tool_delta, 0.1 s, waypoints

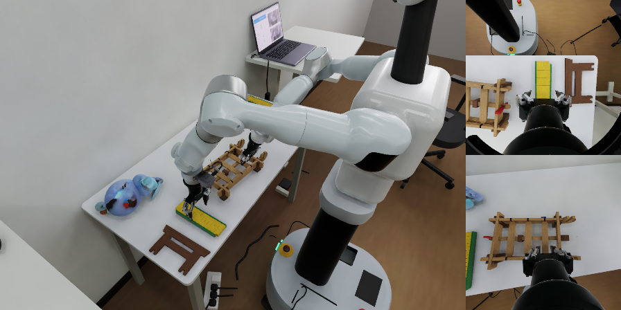R 52 898 945, -24 95 22, 67 0 74, 36. L -137 908 675, 0 100 0, -57 0 -82, 82. Camera 962, 0 67 74, 100 0 0

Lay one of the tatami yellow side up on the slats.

R504500477500500500501 L501500519500500500501
